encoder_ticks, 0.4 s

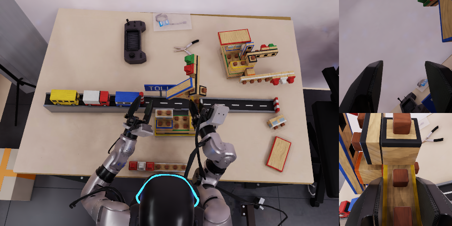R joints -54 2 -28 -27 97 74 -75, 364 -73 227, 92 32 -23, 12 -78 -61, 31. L joints -28 39 -20 -21 9 8 14, 363 92 230, 86 -35 36, -1 -73 -69, 44. Camera 49 -6 985, 34 2 -94, 6 -100 0
1434,2066,1728,1738,3146,2892,1194,31,1730,2491,1824,1808,2149,2135,2208,44

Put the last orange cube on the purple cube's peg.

1538,1900,1745,1717,2936,2944,1598,0,1846,2473,1924,1692,1997,2266,2200,45
